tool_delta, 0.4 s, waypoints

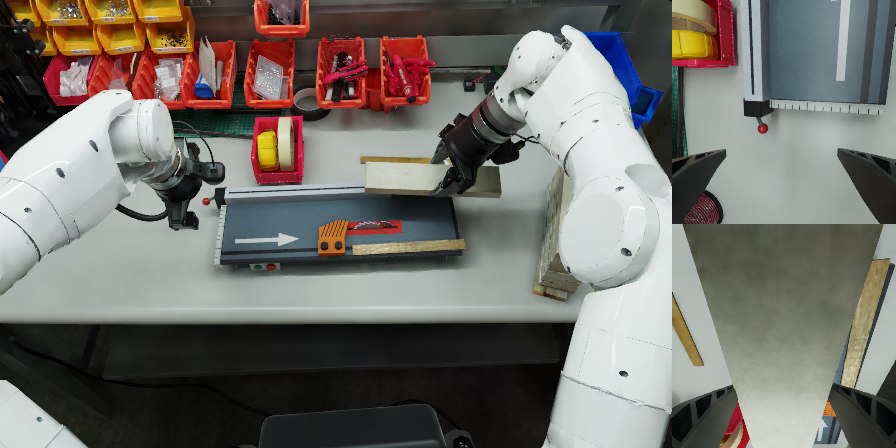R 144 728 606, -45 89 7, -7 5 -100, 61. L -282 722 568, 0 94 35, 2 35 -94, 81. Camera 874, -3 82 57, 100 4 0

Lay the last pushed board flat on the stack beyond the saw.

R556509443524501552459 L500500500
